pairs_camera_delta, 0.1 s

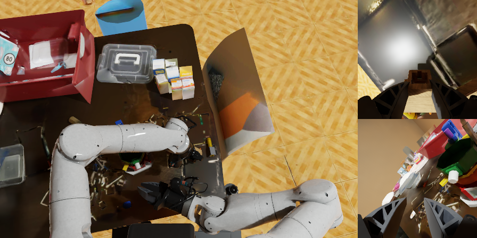R -122 243 991, -91 -28 30, 37 -25 90, 27. L 50 154 1176, 28 38 88, -83 -37 42, 34. Camera 1194, -1 -38 -92

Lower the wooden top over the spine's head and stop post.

R: grip=-1 | L: position x=-1 y=-7 z=-14 rotation rx=+0.2 ry=+0.0 rz=-0.1 grip=-34
